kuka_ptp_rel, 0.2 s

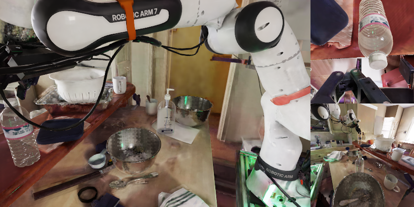R joints 22 32 16 -67 -27 121 39, 714 408 356, 47 4 -88, -8 100 0, 63. Camera 211 644 528, 35 -86 -38, -92 -39 3

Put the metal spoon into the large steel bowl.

PTP_REL {A1 0.51, A2 -1.84, A3 0.81, A4 1.32, A5 -0.04, A6 -5.12, A7 -1.81}
GRIP(62.0)
